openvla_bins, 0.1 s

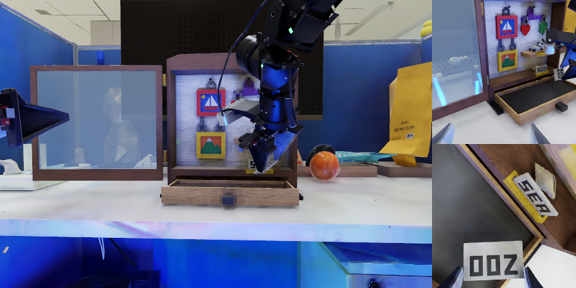R 98 32 512, 1 83 56, 68 -42 60, 45. L -223 -35 371, 58 -9 81, 81 1 -59, 55. Camera 124, 0 -100 -3

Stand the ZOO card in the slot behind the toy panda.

128 124 129 128 102 106 1 128 128 128 128 128 128 163
